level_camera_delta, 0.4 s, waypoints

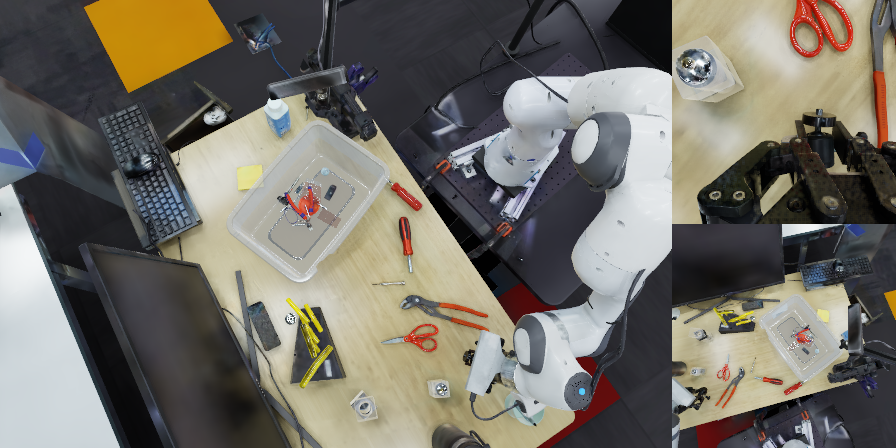R 345 1189 -10, -27 95 15, 36 -4 93, 29. Camera 1252, 0 96 28, 100 0 0

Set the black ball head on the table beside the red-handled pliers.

R520516480500502497471
